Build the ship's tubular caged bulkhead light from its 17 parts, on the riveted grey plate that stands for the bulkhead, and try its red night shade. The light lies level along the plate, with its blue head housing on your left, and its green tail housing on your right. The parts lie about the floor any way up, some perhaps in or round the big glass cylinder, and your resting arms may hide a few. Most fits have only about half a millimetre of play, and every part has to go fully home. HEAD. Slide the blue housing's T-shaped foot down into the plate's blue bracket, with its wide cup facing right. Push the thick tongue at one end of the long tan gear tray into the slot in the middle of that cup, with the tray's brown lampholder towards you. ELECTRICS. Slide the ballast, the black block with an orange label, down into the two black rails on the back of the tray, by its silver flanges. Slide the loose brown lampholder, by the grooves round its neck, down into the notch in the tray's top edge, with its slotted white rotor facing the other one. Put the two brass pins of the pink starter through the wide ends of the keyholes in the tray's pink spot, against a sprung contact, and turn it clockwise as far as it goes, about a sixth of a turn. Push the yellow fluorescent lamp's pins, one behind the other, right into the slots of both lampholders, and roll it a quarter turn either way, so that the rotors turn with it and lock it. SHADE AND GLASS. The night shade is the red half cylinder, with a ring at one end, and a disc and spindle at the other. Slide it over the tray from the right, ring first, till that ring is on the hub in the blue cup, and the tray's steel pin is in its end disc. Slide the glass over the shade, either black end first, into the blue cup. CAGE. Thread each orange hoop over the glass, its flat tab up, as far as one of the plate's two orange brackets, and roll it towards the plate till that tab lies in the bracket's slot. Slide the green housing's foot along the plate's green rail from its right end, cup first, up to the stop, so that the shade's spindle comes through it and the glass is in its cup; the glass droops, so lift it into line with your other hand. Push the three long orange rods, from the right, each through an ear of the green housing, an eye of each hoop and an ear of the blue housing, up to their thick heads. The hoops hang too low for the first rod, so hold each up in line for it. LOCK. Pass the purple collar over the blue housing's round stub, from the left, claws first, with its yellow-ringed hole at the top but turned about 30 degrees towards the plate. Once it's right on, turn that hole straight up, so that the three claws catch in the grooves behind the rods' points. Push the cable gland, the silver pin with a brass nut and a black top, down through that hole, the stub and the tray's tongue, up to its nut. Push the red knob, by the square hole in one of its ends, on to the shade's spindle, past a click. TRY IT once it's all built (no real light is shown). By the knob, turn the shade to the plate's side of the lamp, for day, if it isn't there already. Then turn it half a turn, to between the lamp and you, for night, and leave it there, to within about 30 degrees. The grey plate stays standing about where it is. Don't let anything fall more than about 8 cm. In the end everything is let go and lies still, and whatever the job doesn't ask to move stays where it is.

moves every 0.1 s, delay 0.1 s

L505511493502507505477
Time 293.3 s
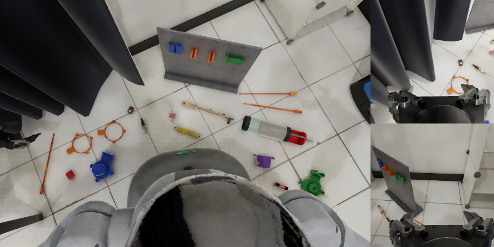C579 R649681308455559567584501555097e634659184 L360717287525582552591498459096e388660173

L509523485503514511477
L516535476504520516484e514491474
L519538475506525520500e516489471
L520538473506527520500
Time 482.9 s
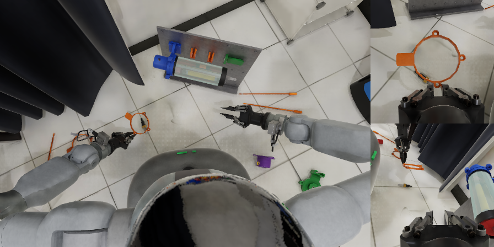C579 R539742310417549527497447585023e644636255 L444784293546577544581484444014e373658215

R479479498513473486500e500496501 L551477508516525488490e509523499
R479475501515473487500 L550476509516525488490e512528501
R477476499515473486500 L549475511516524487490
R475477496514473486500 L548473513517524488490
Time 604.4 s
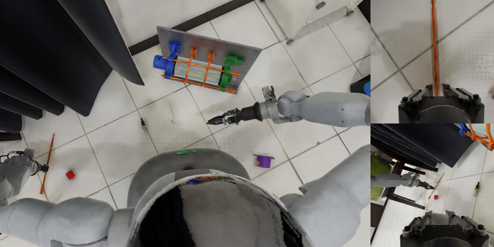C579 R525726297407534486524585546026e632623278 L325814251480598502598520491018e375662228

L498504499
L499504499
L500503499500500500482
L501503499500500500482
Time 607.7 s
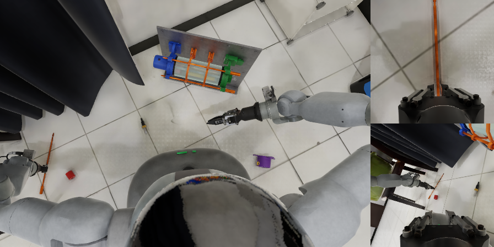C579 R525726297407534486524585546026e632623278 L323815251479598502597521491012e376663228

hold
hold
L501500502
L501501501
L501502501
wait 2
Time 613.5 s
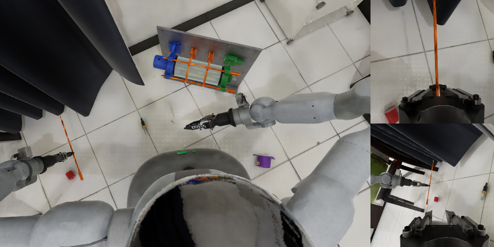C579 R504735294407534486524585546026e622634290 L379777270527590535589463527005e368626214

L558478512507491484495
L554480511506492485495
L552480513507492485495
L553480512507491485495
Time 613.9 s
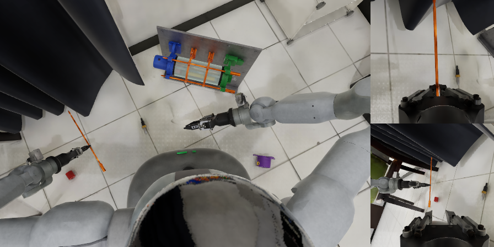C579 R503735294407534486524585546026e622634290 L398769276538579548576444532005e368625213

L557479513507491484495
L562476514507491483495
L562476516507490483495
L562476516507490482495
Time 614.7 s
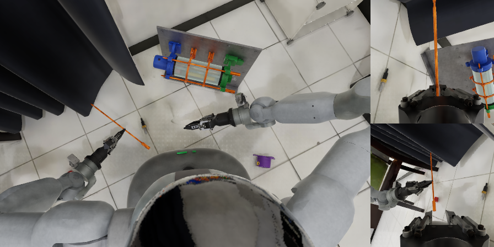C579 R503735294407534486524585546026e622634290 L442751292547545576534411531005e369639217

L550476518507490485495e508541492
L549476517507491486495
L537483513505494489495
L529486510504496491495
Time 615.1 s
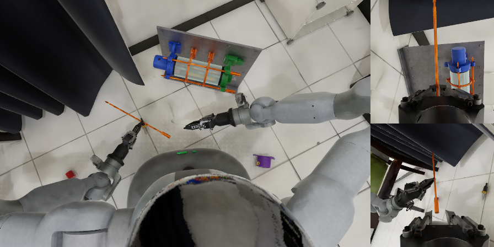C579 R503735294407534486524585546026e622634290 L463742300544526586511404524005e372654215

L513493506502497496495
L505497502
hold
hold
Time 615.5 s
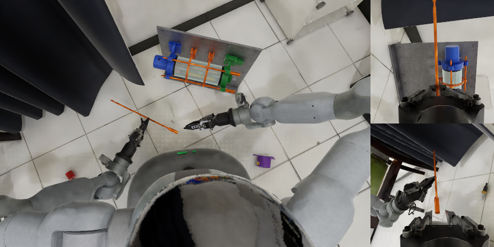C579 R503735294407534486524585546026e621635290 L466741302542524588507403523005e374659215

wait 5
R487504498
R475508496499499500500
R471509493
R475509496
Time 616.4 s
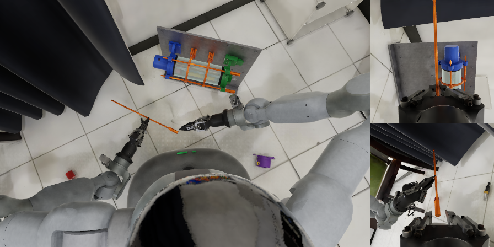C579 R497737292407534485524586546026e618637292 L466741302542523588507403523005e374659215

R482507496e492514505
R487504498e496511502
R493502499500500500473
R498501500501499500473
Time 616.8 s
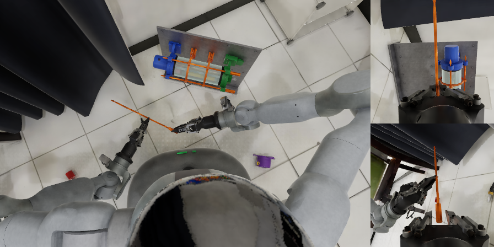C579 R491739291407534485524586546021e614642295 L466741302542523588507403523005e374659215

R500501499500500500483
R500500499500500500488
R500500499500500500488
R500500499500500500488
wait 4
L500500500500500500514
L500500500500500500510
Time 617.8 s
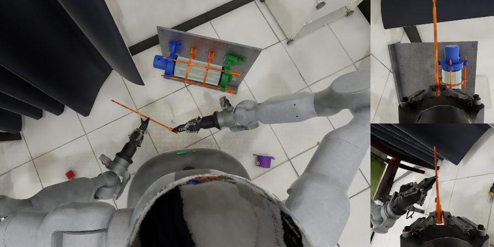C579 R490739291407534485524585546012e614642295 L466741302542523588507403523007e374659215

L500500500500500500507
hold
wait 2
L495498491
L490495482
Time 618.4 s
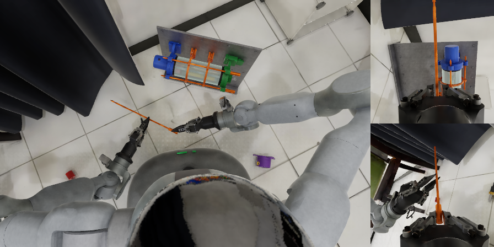C579 R490739291407534485524586546012e614642295 L466740302542523588507403522014e374659215

L484496473
L482495468
R517504502508498499490 L484497471
R533508503516497497490 L488498477
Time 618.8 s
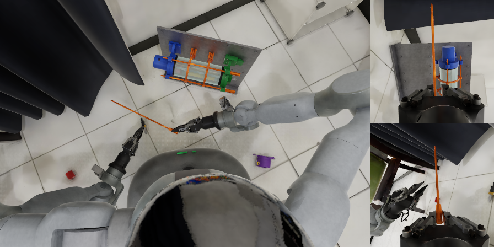C579 R492740291408535484523583551012e616640293 L460737290542523588507403522014e372652213

R552512506522497495490 L493499488
R562512505526495494490 L497501495
R569513508528496492490e541486455
R570512509528496492490e542490448
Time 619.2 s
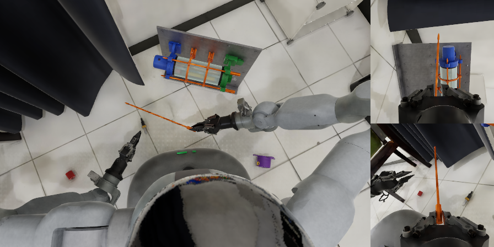C579 R512744293411544491522560577012e625635286 L459736287542523588507403522014e371649213

R569508514528498493490 L498501499
R569507515528498492490 L498501499
R569507513527498492490
R570507514527498492490e525500439
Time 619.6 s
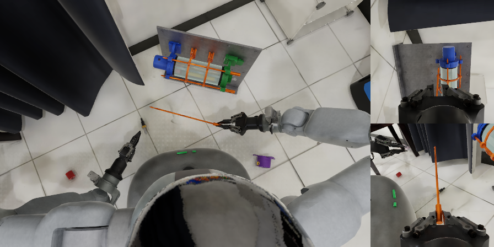C579 R539747298416554506519519596012e640630266 L459737287542523588507403522014e371649213

R571507515527499491490e521504437
R572504520528501491490
R570502520529501491490
R570503517528502491490
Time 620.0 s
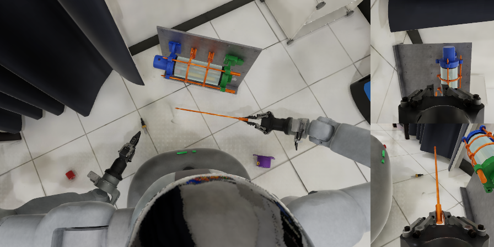C579 R570750306422556529513469594012e648631245 L458737287542523588507403522014e371649213

R570503516528502491490
R571503516528502491490
R570503516528503491490
R568504516528503491490e495521522 Le500500495
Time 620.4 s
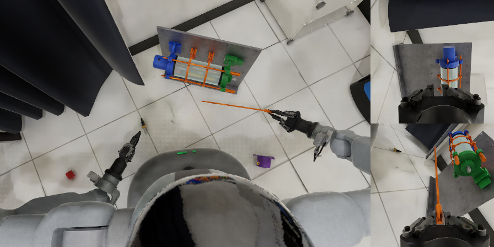C579 R595749313428546552512435575012e648633241 L458737287542523588507403522014e371649213

R566504517530503490490e491535529 Le500500495
R566502523532504490490
R542502525528503492490
R521505525524502493490
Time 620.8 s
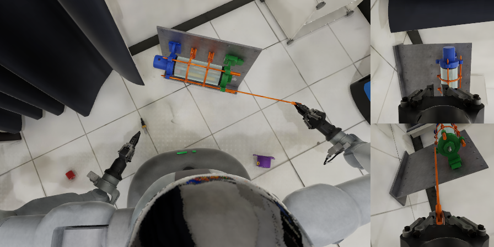C579 R622749320437525573506407537012e644645251 L458737287542523588507403522014e371649212

R494503520514501497490e490531501
R476503513504500500490e500507493
R484495510
R495496503
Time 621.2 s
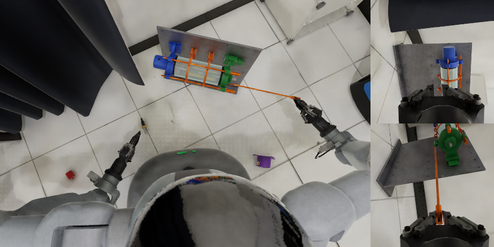C579 R620751327438515577503402522012e641656254 L458737286542523588507403523014e371649212

hold
hold
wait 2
R498500499
R497501498
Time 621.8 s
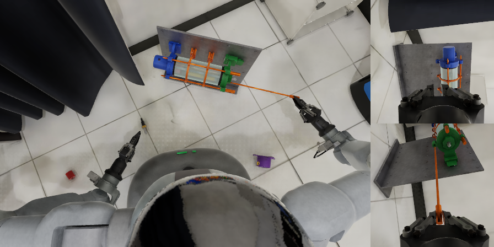C579 R619751327439514578504402521012e641656253 L458737286542523588507403523014e371649212

R495501499
R494500500
R495499501e503500491
R497498503e503500490
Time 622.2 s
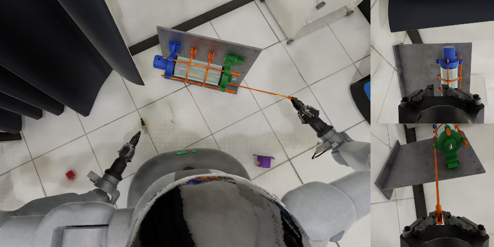C579 R617752326438515577504402522012e641656253 L458737286542523588507403523014e371649212

R498497503
R497497503
R496499502
R495499502
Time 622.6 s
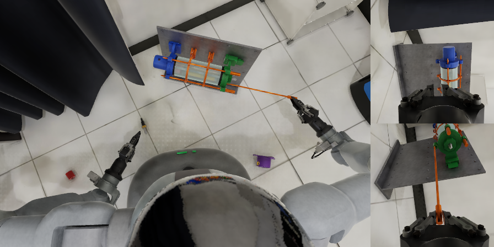C579 R617751326439515578503402521012e642656250 L458737286542523588507403523014e371649212

R493499503
R491499503e501501493
R491499504e501502492
R490498503
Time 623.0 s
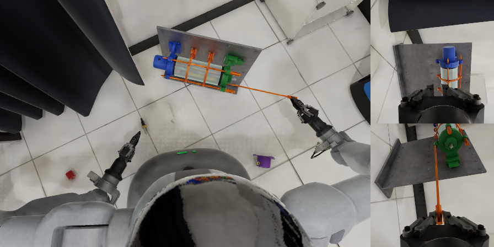C579 R617751327440516578503402521012e643655249 L458737286542523588507403523014e371649212

R490498502
R490499501
R490499501
R490499501
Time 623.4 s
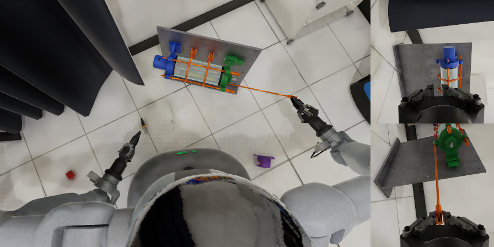C579 R617751327440515578503402521012e643655248 L458737286542523588507403523014e371649212

R490500501
R490500501
R490500501
R490500501
R490500501
R490500501
R490500501
R490500501
R490500501
R493500500
R496500500
R498500499
R500499499
R501499500
